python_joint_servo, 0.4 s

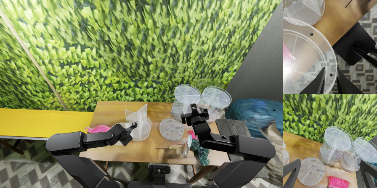R joints -103 53 83 -136 -47 -63 81, 426 -213 498, 94 1 -35, 12 -95 30, 99. L joints 100 -56 -86 137 100 36 -83, 302 176 327, 13 -14 -98, -71 -71 1, 19. Camera -68 61 1170, 68 3 -73, 4 -100 -1
right.servo_j([-1.790, 0.927, 1.452, -2.366, -0.816, -1.095, 1.412])
right.gripper.move(0.099)
left.servo_j([1.743, -0.975, -1.502, 2.385, 1.750, 0.637, -1.457])
left.gripper.move(0.019)

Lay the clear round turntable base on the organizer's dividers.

left.servo_j([1.809, -0.747, -1.616, 2.037, 1.771, 0.510, -1.384])
left.gripper.move(0.000)
